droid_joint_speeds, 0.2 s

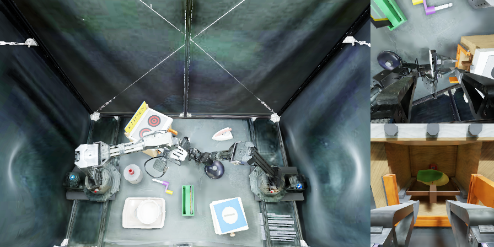R joints -19 39 19 10 -56 -5, 221 100 68, 44 89 -6, 90 -44 0, 37. L joints 12 11 -16 0 95 129, 95 61 243, 1 0 -100, 46 89 0, 67. Camera -219 12 1231, 44 -1 -90, 1 -100 1

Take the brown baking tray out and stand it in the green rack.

[0.01, 0.07, -0.15, 0.03, 0.07, -0.03, 0.47, 0.00, 0.00, -0.01, 0.00, 0.01, 0.00, 0.00]
